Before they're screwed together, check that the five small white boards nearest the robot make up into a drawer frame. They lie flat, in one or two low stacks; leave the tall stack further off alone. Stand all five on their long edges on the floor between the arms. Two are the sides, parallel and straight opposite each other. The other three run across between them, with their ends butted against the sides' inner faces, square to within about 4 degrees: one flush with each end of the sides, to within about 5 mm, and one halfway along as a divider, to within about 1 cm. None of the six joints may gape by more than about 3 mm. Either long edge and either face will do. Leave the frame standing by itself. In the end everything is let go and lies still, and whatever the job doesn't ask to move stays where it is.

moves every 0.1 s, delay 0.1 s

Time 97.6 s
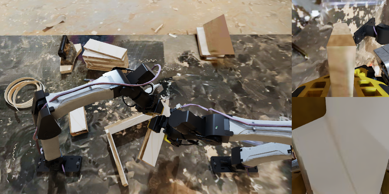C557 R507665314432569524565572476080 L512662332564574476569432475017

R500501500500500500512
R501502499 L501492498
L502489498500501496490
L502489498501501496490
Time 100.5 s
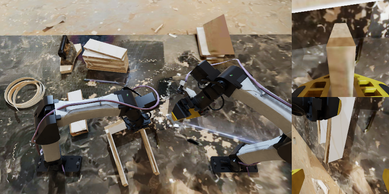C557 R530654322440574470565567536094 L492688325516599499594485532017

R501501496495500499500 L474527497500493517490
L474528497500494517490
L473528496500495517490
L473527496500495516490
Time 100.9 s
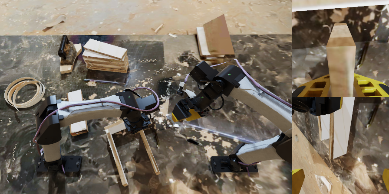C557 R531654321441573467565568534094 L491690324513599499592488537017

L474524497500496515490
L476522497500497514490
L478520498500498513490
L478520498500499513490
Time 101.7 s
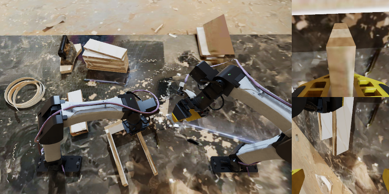C557 R531654321441573466565568533094 L487694324505600499592496539017

L493503499500499504490
L497499500
hold
hold
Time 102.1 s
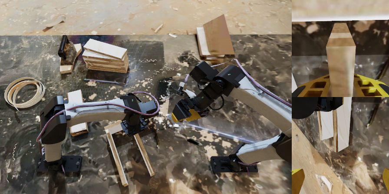C557 R531654321441573466565568533094 L484696324499600499591501540017

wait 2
L500500500
L500500501
L499502503
L499503505
L498504508
L499505509
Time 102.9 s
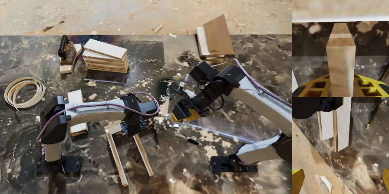C557 R531654321441573466565568533094 L483697323498600498591502540017

L500505510
L501505510
L502505509
L502506507
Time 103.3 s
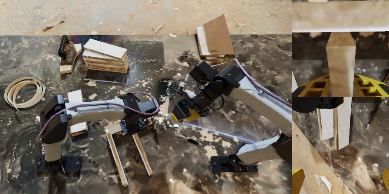C557 R531654321441573466565568533094 L482698325498600498591502541017

L502507506
L502507505
L502506505
L503506506
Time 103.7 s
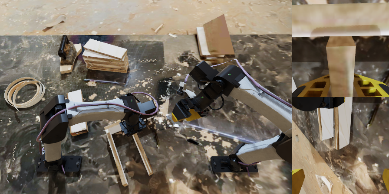C557 R531654321441573466565568533094 L482699325498600498591502540017

L503505506
L502504506
L502504505
L501504505
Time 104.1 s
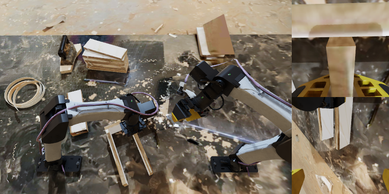C557 R531654321441573467565568533094 L483699325499600499592501540017

L501504504
L501504503
L500503502
L500502502
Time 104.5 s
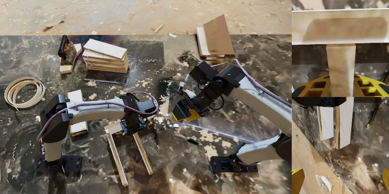C557 R531654321441573467565568533094 L483700326500600498592501540017

L500502501501500500524
L500502501501500500524
L500502501501500500520
hold
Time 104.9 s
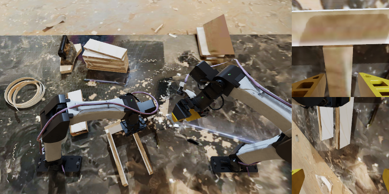C557 R531654321441573467565568533094 L483700326501600498592500540039

L498500500
L498500500
L498494500
L498487500
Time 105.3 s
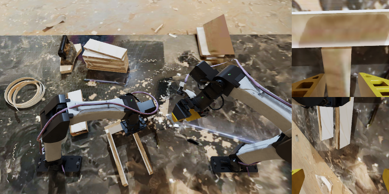C557 R531654321441573467565568533094 L483700326501600499592500540039

L497471501500500501540
L497455502500501500540
L489441510501502499537
L476434515501502500516
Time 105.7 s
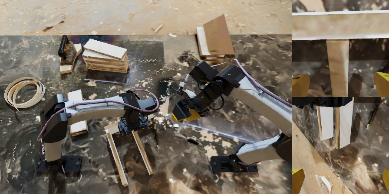C557 R531654321441573467565568533094 L483695327500600498592501540081

L463441518500503500509
L457449517501503500500
L461462511500504500500
L461477509500505500500
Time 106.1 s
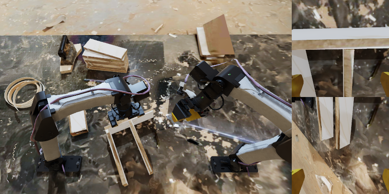C557 R531654321441573467565568533094 L475681334500600499592500540093

L459490509500505500500
L456496510500505500500
L458498512501505498500
L463498514503505496500
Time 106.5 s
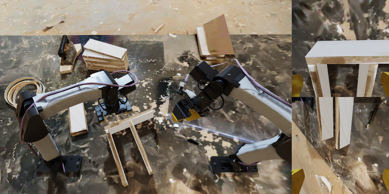C557 R531654321441573467565568533094 L460680338496600497592505539093

L464501515503505496500
L476499513504505496500
L476500514504505496500
L473501514504505495500
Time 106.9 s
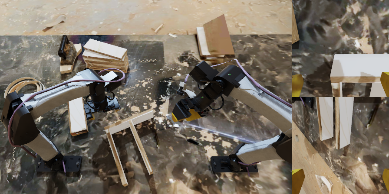C557 R531654321441573467565568533094 L447683342496600496593505537093

L466503516504505496500
L474499514504504496500
L477499514504506496500
L474502515504506496500
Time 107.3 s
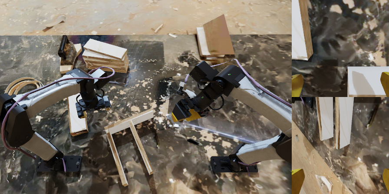C557 R531654321441573467565568533094 L437686346496600496593505538093

L467504516504505496500
L474501514504504496500
L476500514505506496500
L474502516505506496500
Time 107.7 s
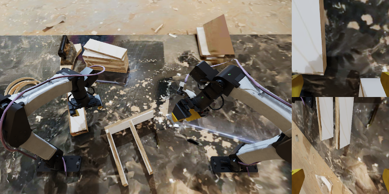C557 R531654321441573467565568533094 L425690350497600495593505536093

L468504517505506497500
L474501515505505497500
L478501515506506497500
L481500515506506497500
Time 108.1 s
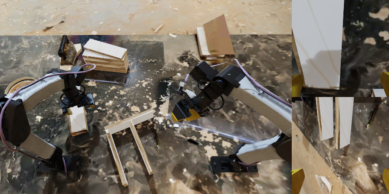C557 R531654321441573467565568533094 L415693353498600495593504536093

L481501514505505498500
L482500513505504498500
L486501511504505498500
L489501509503504498500
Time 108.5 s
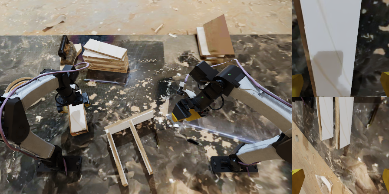C557 R531654321441573467565568533094 L408695356499600497594502534093

L492501508503504499500
L494501507502503499500
L495501507502503499500
L494501507
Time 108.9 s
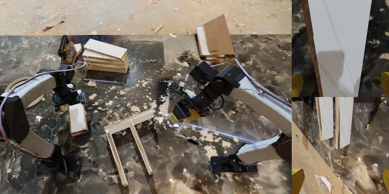C557 R531654321441573467565568533094 L405696357499600498595501532093

L494500507502502499500
L496499506503501499500
L498498506503501499500
L500498505503501499500
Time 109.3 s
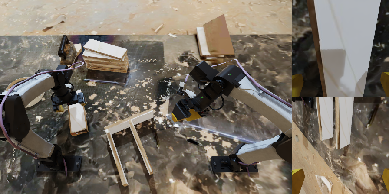C557 R531654321441573467565568533094 L403697358499600498595501531093

L501498504
L501498504
L501498503
L501497503
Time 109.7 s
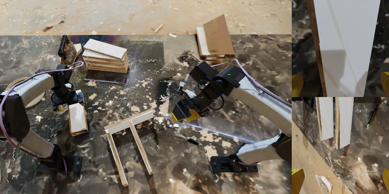C557 R531654321441573467565568533094 L403697358499600498595501531093

L501497502
L501497501
L501498501
L501498501
L501498501
L501498500
L501498500
L501498500
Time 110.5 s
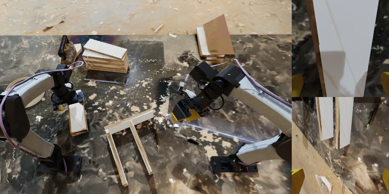C557 R531654321441573467565568533094 L402696359500600499595501531093

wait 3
L501502500
L501505500
L501510500
L501514500
